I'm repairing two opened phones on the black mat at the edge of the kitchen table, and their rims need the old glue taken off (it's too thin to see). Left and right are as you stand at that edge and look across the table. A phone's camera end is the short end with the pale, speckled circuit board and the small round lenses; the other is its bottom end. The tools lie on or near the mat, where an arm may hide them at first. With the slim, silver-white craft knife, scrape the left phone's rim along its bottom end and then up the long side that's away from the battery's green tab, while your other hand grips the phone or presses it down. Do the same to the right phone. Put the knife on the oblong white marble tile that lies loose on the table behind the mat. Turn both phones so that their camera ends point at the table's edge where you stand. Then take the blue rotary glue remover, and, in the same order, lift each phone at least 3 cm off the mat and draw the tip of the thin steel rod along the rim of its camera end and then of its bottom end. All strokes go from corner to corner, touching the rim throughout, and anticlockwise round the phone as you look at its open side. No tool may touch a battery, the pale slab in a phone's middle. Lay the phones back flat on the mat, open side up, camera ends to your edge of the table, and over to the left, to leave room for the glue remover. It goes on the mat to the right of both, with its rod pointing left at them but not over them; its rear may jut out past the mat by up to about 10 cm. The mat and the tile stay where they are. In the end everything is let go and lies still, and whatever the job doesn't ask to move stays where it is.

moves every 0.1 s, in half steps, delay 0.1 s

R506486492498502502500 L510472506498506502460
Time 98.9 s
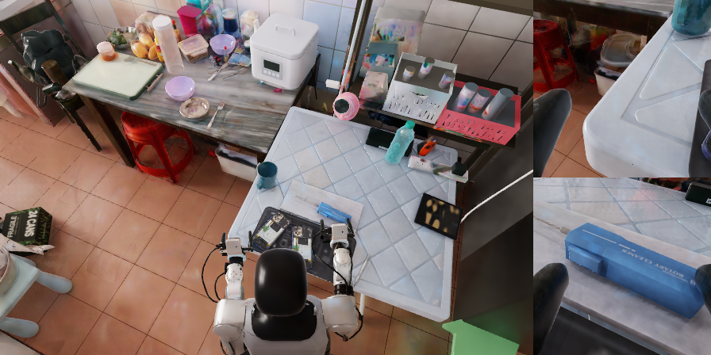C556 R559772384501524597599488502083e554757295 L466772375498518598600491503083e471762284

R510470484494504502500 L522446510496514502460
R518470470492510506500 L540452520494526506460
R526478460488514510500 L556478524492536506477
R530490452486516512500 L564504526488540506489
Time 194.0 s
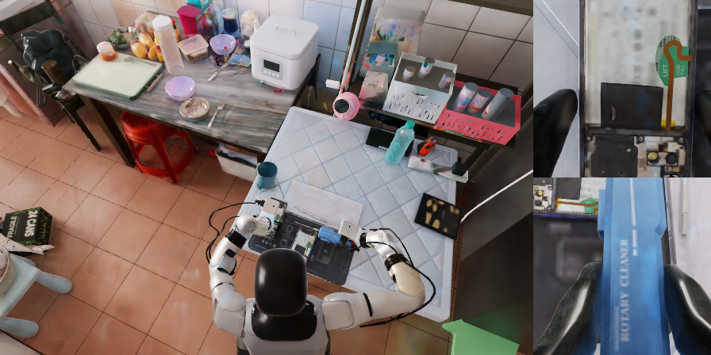C556 R559761360448579532538488592035e586708303 L498773387519585550593500464074e462736333

R496490480504488496490 L514470536514500496490
R496490484504490496490 L514470532514500496490
R496490486502492496490 L514468532512500496490
R498492488504492498490 L516468530512500494490
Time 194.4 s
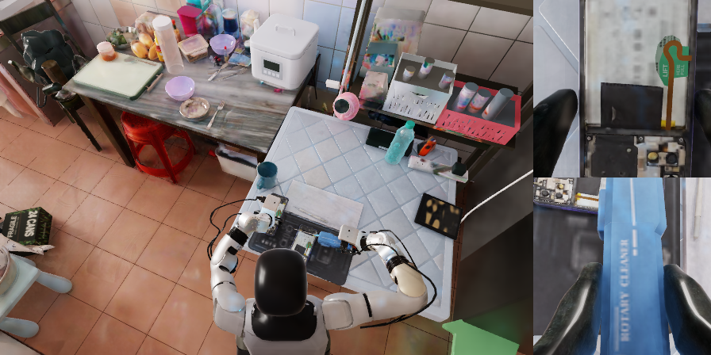C556 R558760356448580529532487594035e586705302 L499772391519583553593501464074e463734334

R498492488504492498490 L516468530512500494490
R500494490502492498490 L512470528512500494490
R500494496 L512470524512500496490
R502496498 L510472518510500496490
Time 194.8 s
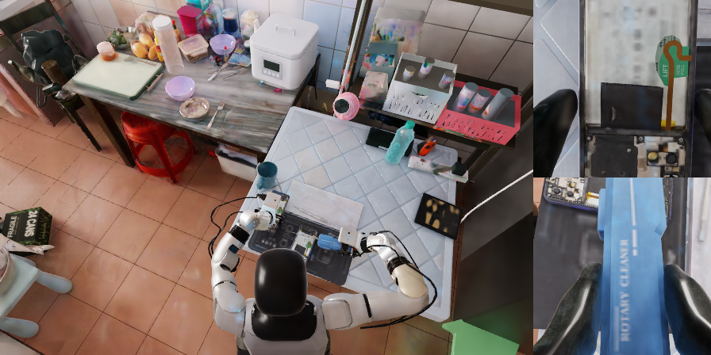C556 R558759355447581527528487595035e586704301 L500772393520582554593500464074e464733335

R502494502 L510472516510500496490
R502494502 L510472516510500496490
R502496502 L508472516510500498490
R502496502 L508478510508500498490
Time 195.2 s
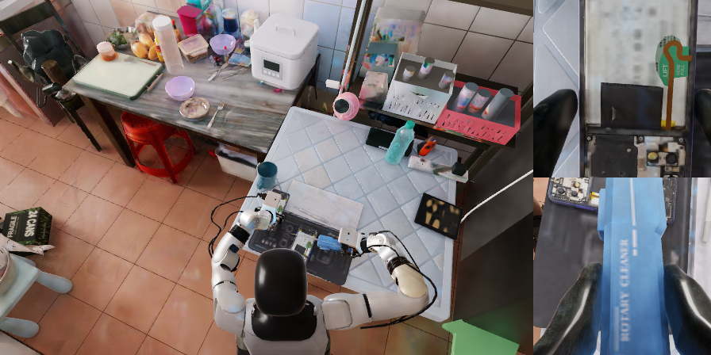C556 R558759354447581526527487595035e586704301 L500770394521580556593501464074e464733335

R502496502 L506484506
R500496502 L506490502
L502496502
hold
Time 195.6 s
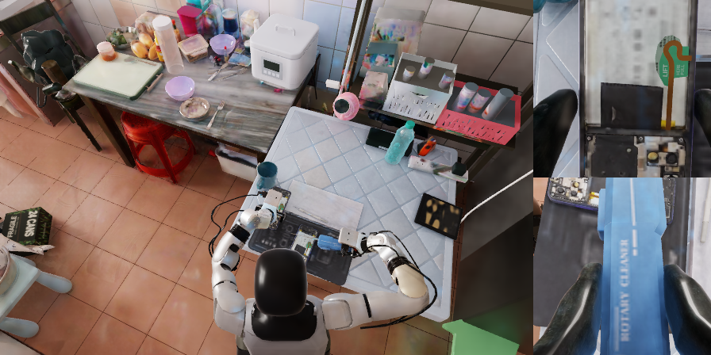C556 R558759355447580527527486595035e586704301 L501768395522579557593500464074e464732336

hold
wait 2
R472500510
R444500522502502500490
R448502520
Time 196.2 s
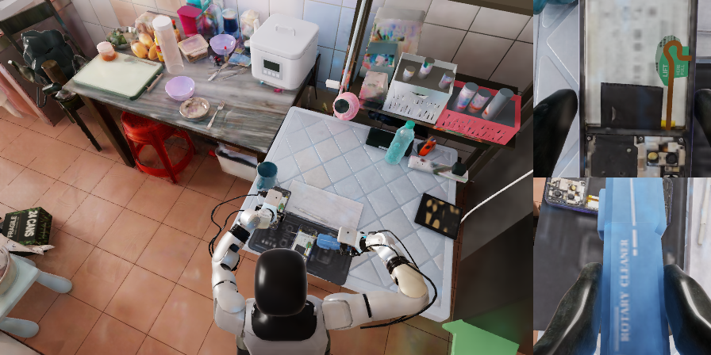C556 R554758357447580528528485595035e586705302 L501768395522579557593500464074e464732336

R446504518
R444502520
R446500518
R458502514
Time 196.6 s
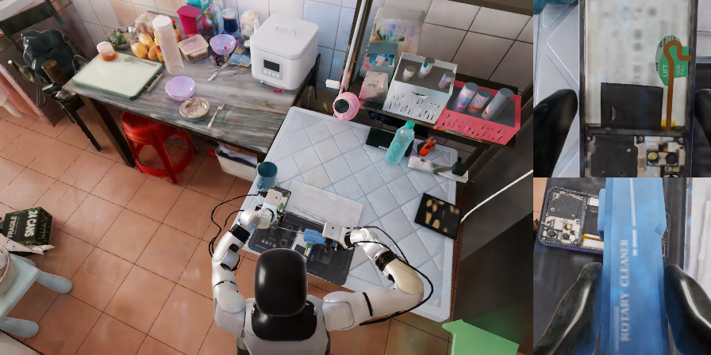C556 R544758360447580528528485595035e585709307 L501768395522579557593500464074e464732336

R462504514500502498490
R462502514502502498490
R470504512
R476504508
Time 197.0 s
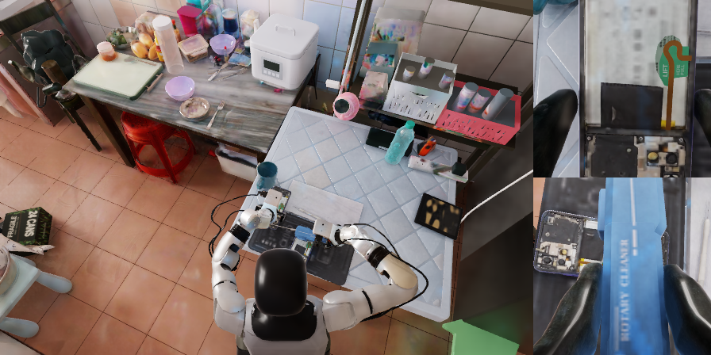C556 R538759363448580530530484594035e584712311 L501768395522579557593500464074e464732336

R482504508500506500490
R484504510500510502490
R482502510500512504490
R480500512502512504490
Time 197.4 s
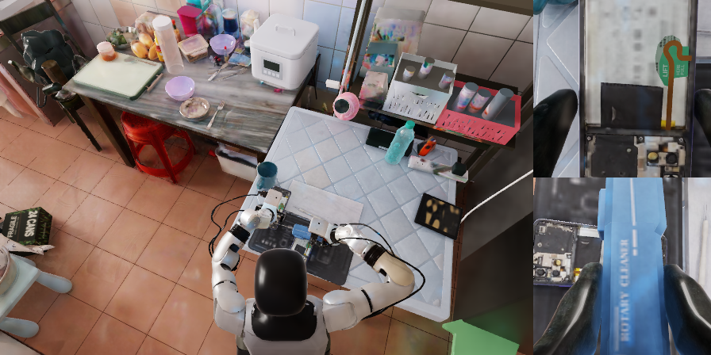C556 R536760364450580533535485592035e583714313 L501768395522579557593500464074e464732336

R482498512504512504490
R484496510504508502490
R488496506
R490496502
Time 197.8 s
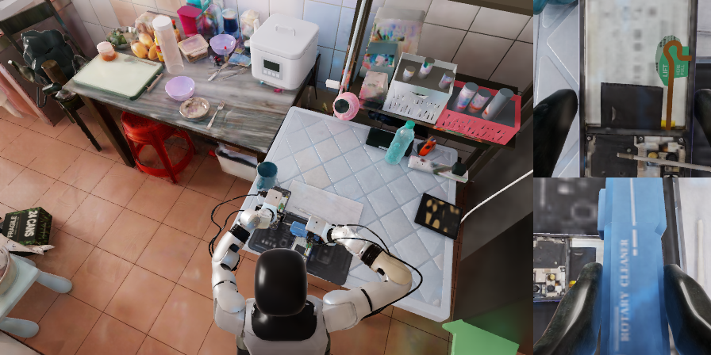C556 R534761366452580537542484589035e582715314 L501768395522579557593500464074e464732336

R490494502
R490494502
R490494502
R492496500
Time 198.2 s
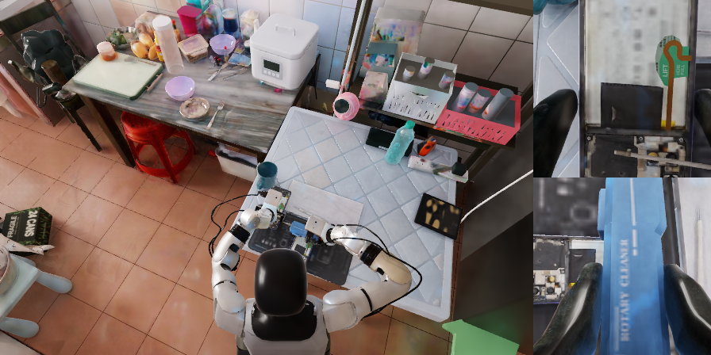C556 R534760366452579537542484589035e582715315 L501768395522579557593500464074e464732336

R494496500
R496496502
R500498502
hold
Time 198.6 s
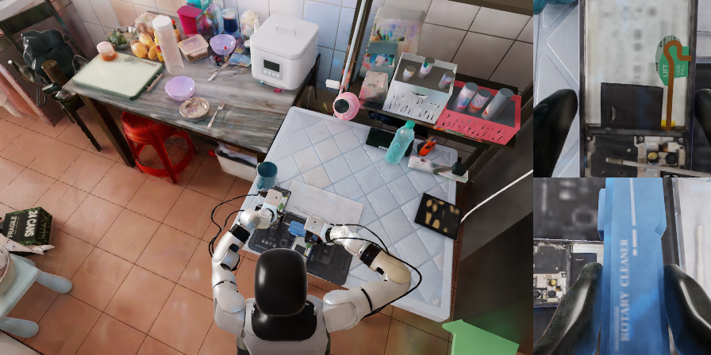C556 R533760366451579537541483590035e582716316 L501768395522579557593500464074e464732336

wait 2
R488504502498484498490
R474506504496470496490
R482510506498476494490
R498514502498490494490
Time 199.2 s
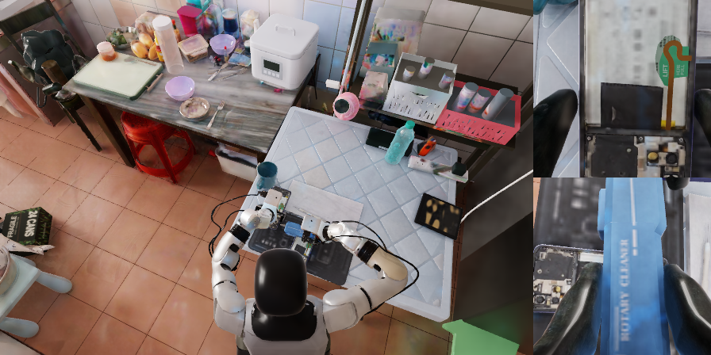C556 R529760367447579530529485594035e581716318 L501768395522579557593500464074e464732336

R506514500
R502512502
R502512502
R502514500
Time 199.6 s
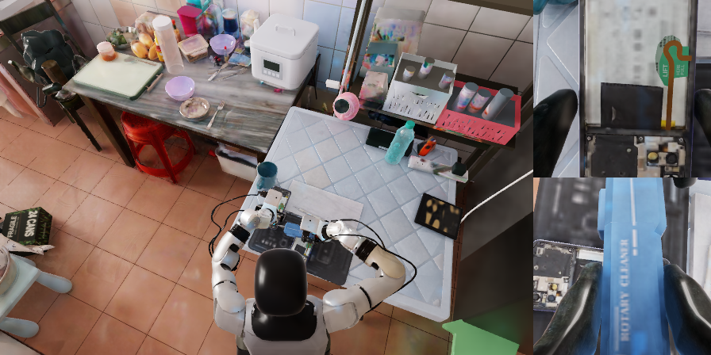C556 R529761367448580529529485595035e580717319 L501768395522579557593500464074e464732336

R502516500
R502516500
R502512502
R502508500
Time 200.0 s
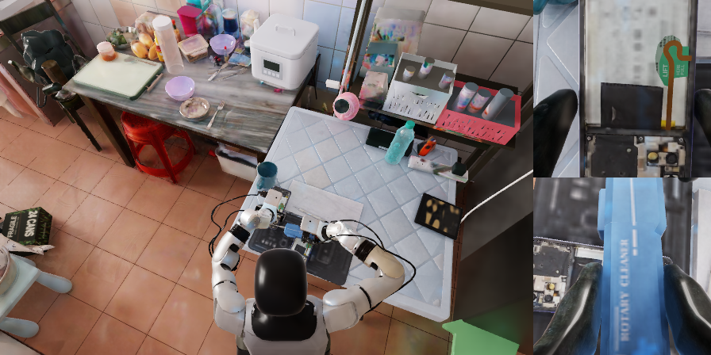C556 R530763367447580529529485595035e580718319 L501768395522579557593500464074e464732336

R504506498
R506506494
R510508492
R514506490
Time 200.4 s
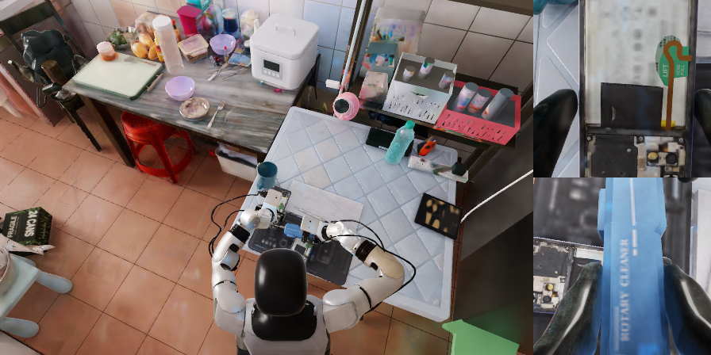C556 R530763367447580529529485595035e580718318 L501768395522579557593500464074e464732336

R520506488
R524506486
R524506486
R522504488
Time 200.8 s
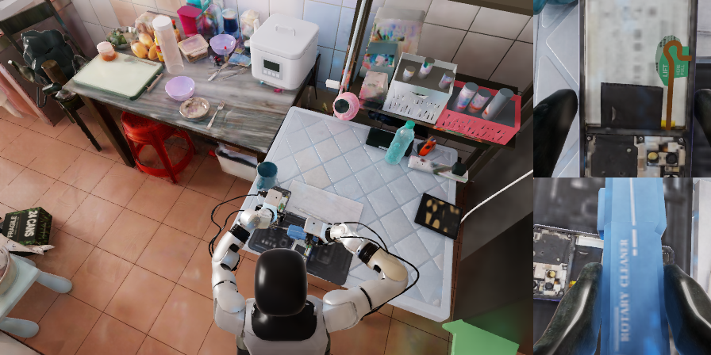C556 R533764365447580529529484594035e582717316 L501768395522579557593500464074e464732336

R524504488
R524504488
R524504488
R524504488
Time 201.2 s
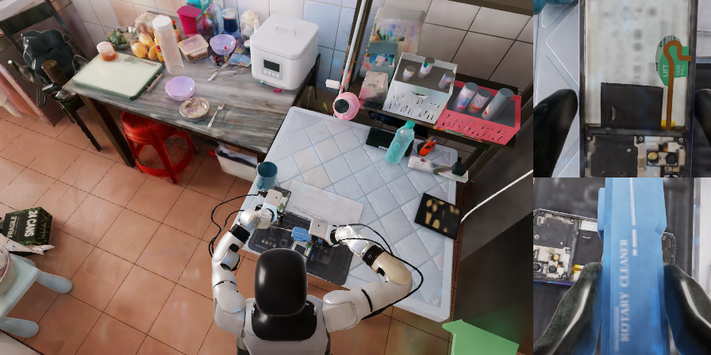C556 R537764364447580529529485595035e583715313 L501768395522579557593500464074e464732336

R526504488
R526504488
R526504490
R526504490
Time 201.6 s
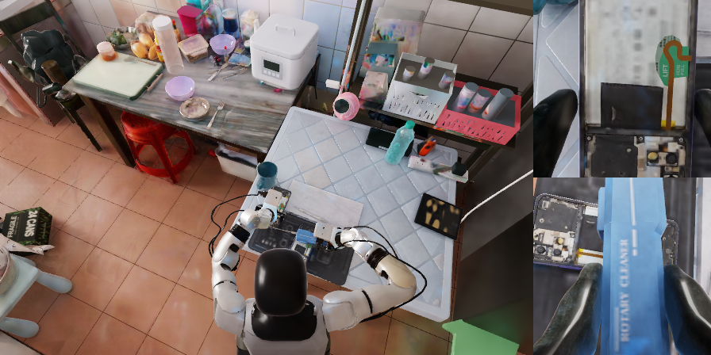C556 R541764362447580529528485595035e584714310 L501768395522579557593500464074e464732336

R524504494
R520502496
R514504498
R510504498
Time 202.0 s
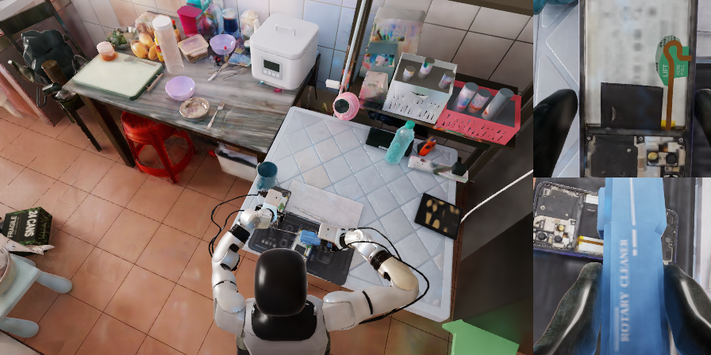C556 R544764361447580529528485595035e585712308 L501768395522579557593500464074e464732336

R506486496
R506470492
R532470498500504500490
R554478506498506504490
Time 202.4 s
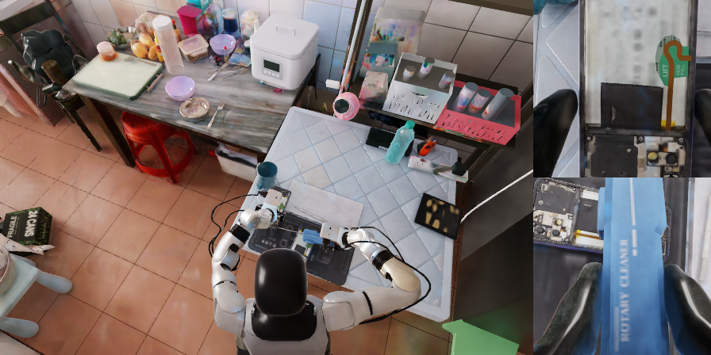C556 R546761360449581529528484595035e585710307 L501768395522579557593500464074e464732336

R566486514500510504490
R556484540502514504490
R542480560502516504490
R534480568500516502490
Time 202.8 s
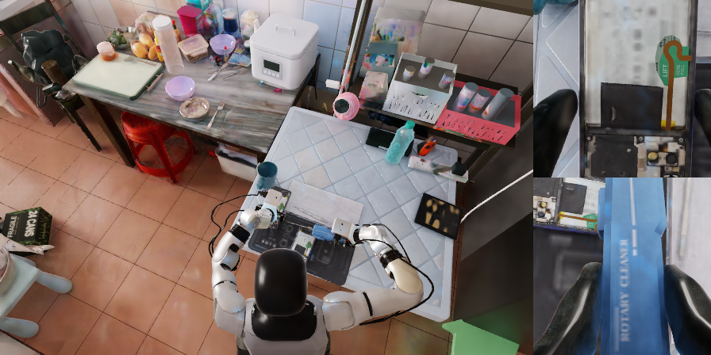C556 R554758367447578533534484593035e585710308 L501768395522579557593500464074e464732336

R528486564498518500490
R516492556498516498490
R510494548498514498490
R510498538498512498490
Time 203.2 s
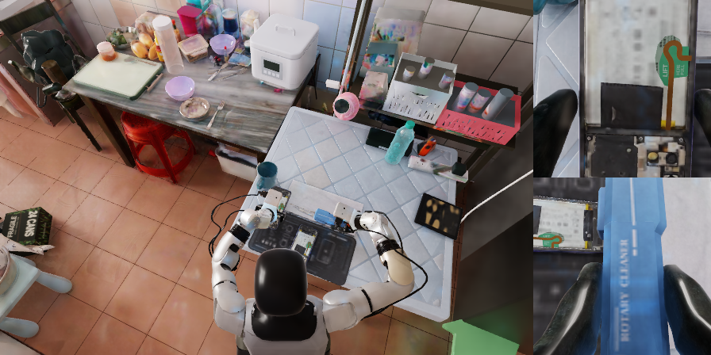C556 R555754378449577537541484590035e582714315 L501768395522579557593500464074e464732336

R508502530496510498490e486516522
R504504524498508498490
R502498522500506498490
R506496520500506498490
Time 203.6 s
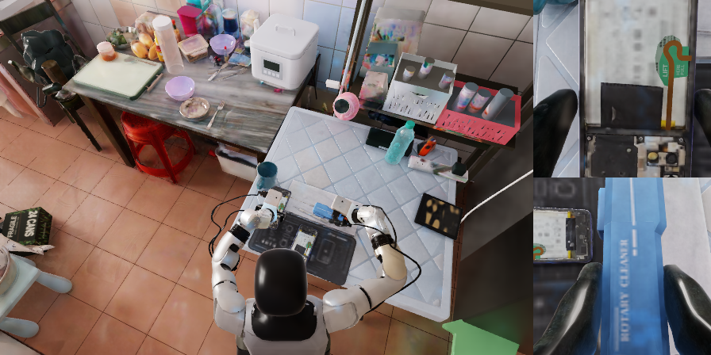C556 R555755382451578538545485588035e580716319 L501768395522579557593500464074e464732336

R500496518
R502498518
R500500516500504498490
R502502512
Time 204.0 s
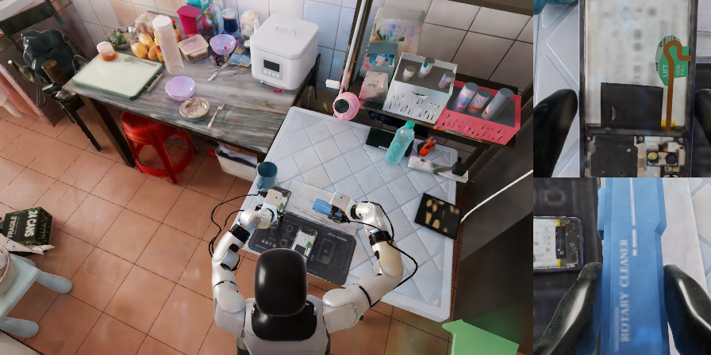C556 R554754385451578539546485587035e578716321 L501768395522579557593500464074e464732336

R502502506
R504500504
hold
hold
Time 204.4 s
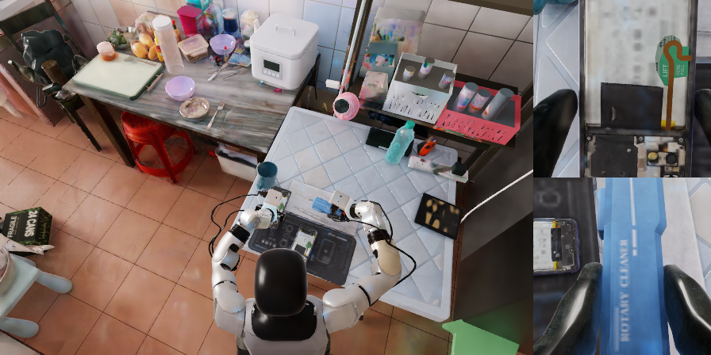C556 R555755386451578540547485587035e578717322 L501768395522579557593500464074e464732336

hold
hold
hold
R502508502
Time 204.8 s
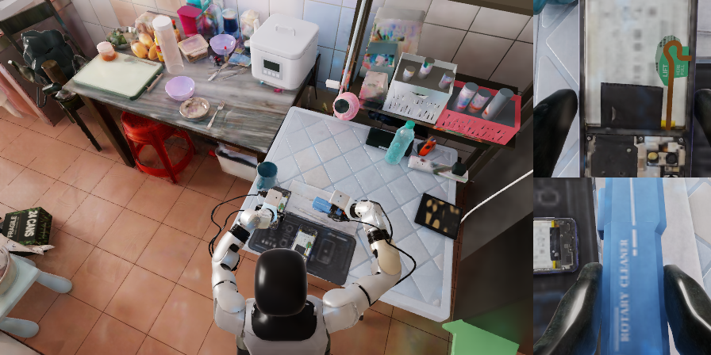C556 R555755386452578540547485587035e578717322 L501768395522579557593500464074e464732336

R504516504498502496490
R504518504
R504516504
R502512504
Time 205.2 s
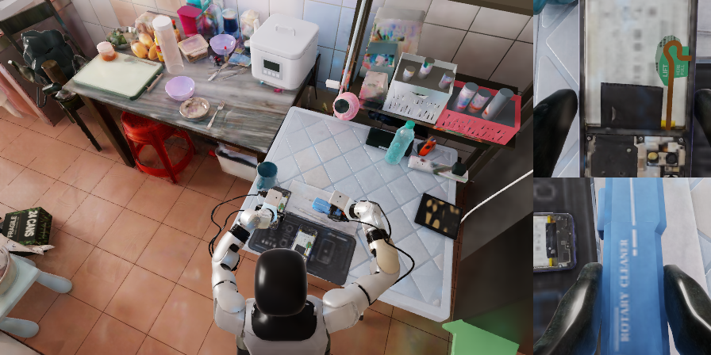C556 R555757387453579539548485587035e577717323 L501768395522579557593500464074e464732336

R502514502
R502508500
R502506500
R500506500
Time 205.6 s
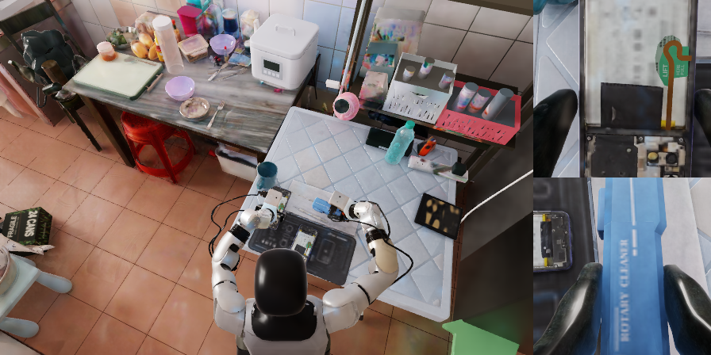C556 R555758387453579540548484586035e576718323 L501768395522579557593500464074e464732336

R498504502
R494504504
R490504504
R486504506
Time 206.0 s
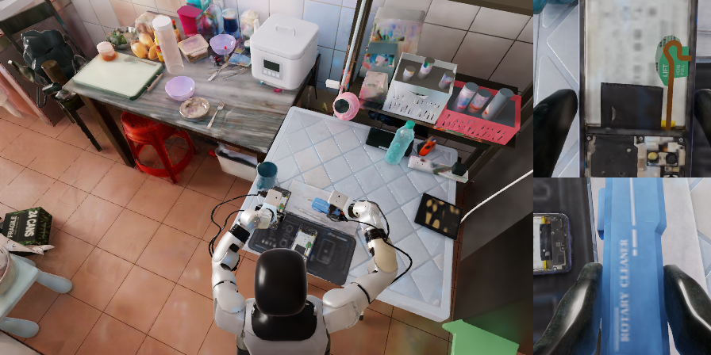C556 R554758388453579540548484587035e576718324 L501768395522579557593500464074e464732336

R482504506
R478506506
R478506506
R476504508
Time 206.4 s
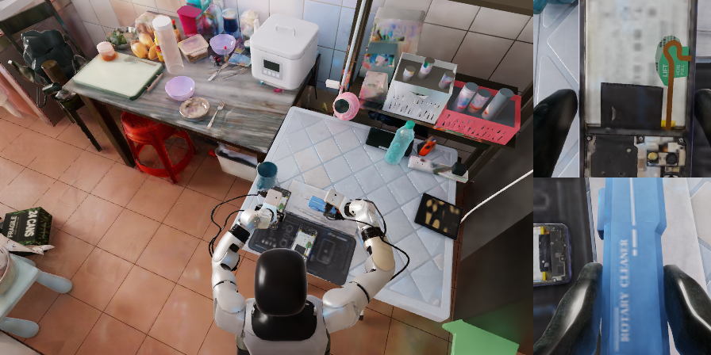C556 R551758390453579540548484586035e574719326 L501768395522579557593500464074e464732336

R478504508
R478504508
R480504508
R480504508
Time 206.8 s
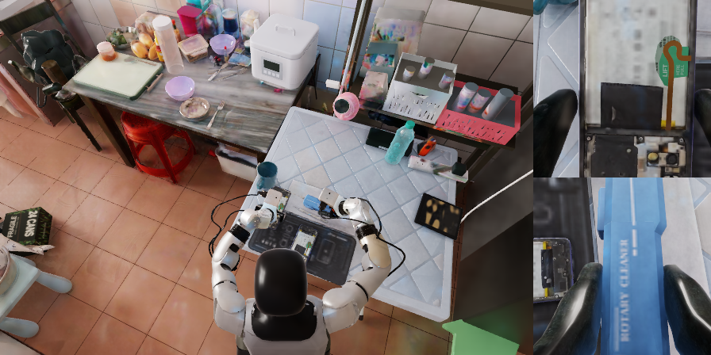C556 R546759391453579540548485587035e572719328 L501768395522579558593500464074e464732336

R480504510
R480504510
R482504510
R484504504
